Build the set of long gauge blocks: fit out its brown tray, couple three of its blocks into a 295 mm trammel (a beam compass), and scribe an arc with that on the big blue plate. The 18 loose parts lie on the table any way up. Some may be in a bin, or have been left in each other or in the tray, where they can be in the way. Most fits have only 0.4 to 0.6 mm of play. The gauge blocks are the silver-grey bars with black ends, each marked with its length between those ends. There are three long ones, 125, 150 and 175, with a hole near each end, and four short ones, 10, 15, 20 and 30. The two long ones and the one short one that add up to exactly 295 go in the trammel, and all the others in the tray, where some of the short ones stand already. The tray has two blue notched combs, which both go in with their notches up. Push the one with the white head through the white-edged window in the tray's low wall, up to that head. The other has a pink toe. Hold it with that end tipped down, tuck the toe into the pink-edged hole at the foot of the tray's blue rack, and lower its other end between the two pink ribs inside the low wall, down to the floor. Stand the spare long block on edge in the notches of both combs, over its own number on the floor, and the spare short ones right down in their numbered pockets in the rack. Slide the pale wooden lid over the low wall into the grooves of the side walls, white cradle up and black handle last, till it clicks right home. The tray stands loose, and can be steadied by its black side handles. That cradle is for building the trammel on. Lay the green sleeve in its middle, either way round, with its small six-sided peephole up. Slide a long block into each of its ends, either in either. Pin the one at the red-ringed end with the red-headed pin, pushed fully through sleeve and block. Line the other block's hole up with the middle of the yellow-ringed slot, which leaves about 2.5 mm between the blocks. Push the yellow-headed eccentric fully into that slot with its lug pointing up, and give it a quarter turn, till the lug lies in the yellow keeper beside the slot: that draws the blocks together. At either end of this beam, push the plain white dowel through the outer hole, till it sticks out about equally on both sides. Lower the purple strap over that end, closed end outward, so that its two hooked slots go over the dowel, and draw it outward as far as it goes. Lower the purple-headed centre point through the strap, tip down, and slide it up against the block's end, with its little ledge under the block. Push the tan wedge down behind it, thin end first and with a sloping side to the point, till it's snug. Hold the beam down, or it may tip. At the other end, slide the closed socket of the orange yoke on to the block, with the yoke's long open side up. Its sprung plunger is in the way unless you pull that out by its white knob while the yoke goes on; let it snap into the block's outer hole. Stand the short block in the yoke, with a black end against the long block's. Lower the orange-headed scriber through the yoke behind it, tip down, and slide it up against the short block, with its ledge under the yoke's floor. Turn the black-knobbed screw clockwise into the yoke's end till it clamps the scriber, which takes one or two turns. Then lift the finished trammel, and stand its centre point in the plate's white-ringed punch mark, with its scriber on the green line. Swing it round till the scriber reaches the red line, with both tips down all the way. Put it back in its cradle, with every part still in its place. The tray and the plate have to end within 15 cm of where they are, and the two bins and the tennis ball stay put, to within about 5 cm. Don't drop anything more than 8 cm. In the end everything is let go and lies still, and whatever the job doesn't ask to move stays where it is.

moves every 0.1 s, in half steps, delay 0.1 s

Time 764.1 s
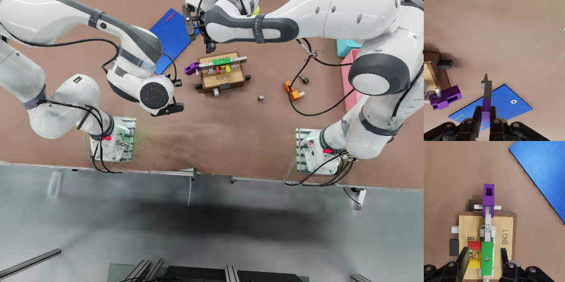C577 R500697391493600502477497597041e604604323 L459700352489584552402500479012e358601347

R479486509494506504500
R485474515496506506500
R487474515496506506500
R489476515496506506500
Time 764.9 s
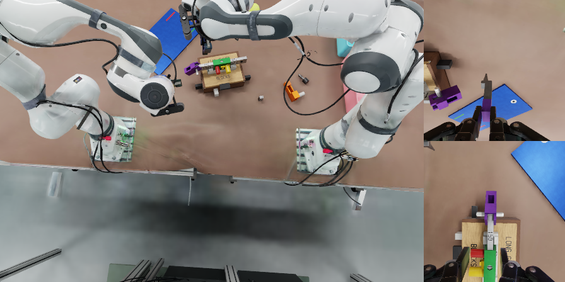C577 R497697391491600498479500598041e602606325 L459700352489584553402500479012e358601347

hold
R498504498
R498504498
R498504500
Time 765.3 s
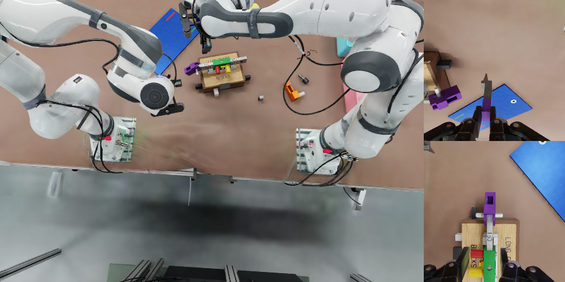C577 R497697392491600498480501598041e602606326 L459700352489584553402500479012e358601347

hold
hold
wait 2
R482522499502500498510
R466548494502500496510
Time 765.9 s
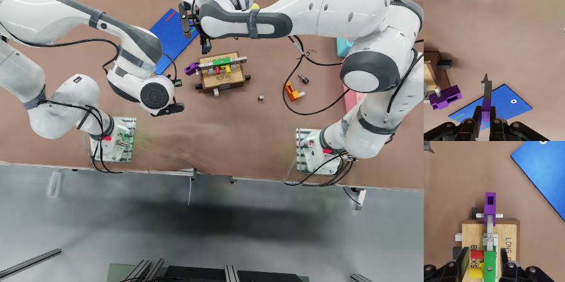C577 R497697392491600497480501598041e601606326 L459700352489584553402500479012e358601347

R460554494502500496509
R447568493504500496500
R440574496506500496500
R448560499506500496500
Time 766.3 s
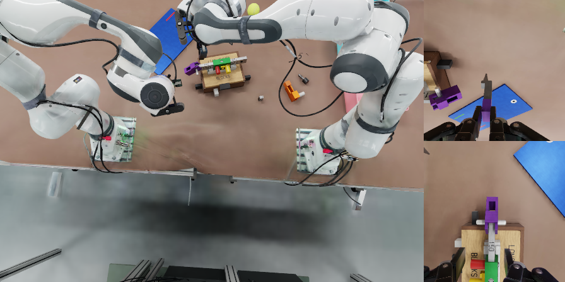C577 R492705390493600496479502598051e597610327 L459700352489584553402500479012e358601347

R446564499506500496500
R446566501508500496500
R456552505508500498500
R460556504508500498500
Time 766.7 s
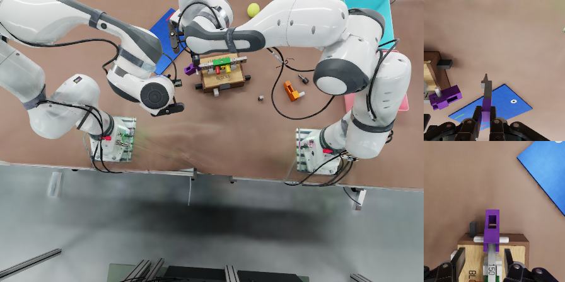C577 R485715388495600496480503598051e589617329 L459700352489584553402500479012e358601347

R464556506508500498500
R472542508508500498500
R481542509508500498500
R485540509508498500500
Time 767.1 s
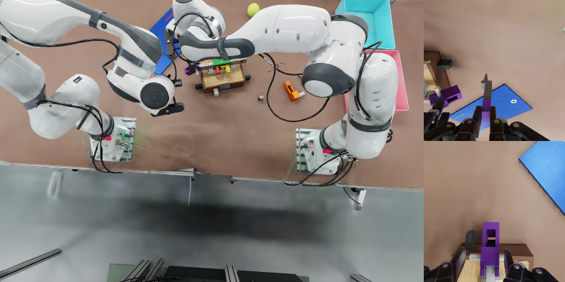C577 R481723387496600496480503598051e585622331 L459700352489584553402500479012e358601347

R490536509508498500500
R492532508508498500500
R494528506508498500500
R494524506508498500500
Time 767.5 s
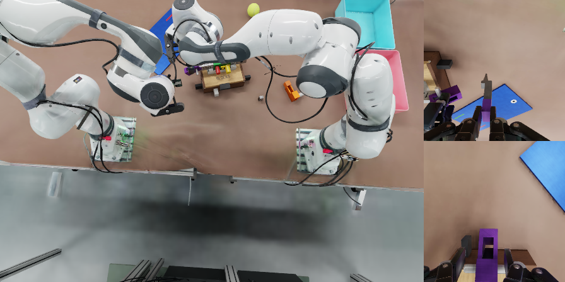C577 R480729388497600496480503598051e583625331 L459700352489584553402500479012e358601347

R496520506508498500500
R496514506508498500500
R496514506508498500500
R496514504508498500500
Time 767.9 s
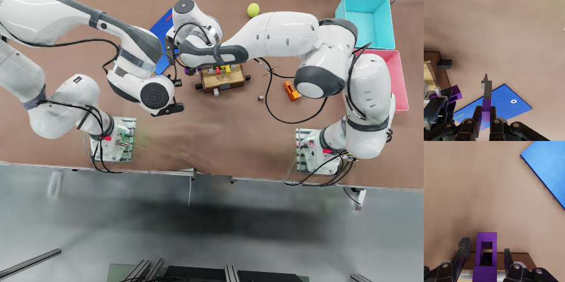C577 R480732388497600497480503598051e582627332 L459700352489584553402500479012e358601347

R498516504508498500500
R498512504508498500500
R498508504506498500500
R500504504506498500500
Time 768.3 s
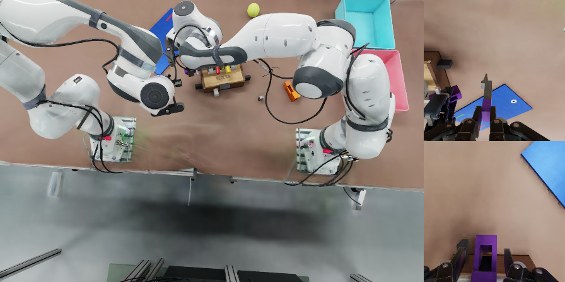C577 R479734388496600497480503598051e581627332 L459700352489584553402500479012e358601347

R498500504506498500500
R498500504506498500500
R498500504506498500500
R500500504506498500500
R502500504506498498500
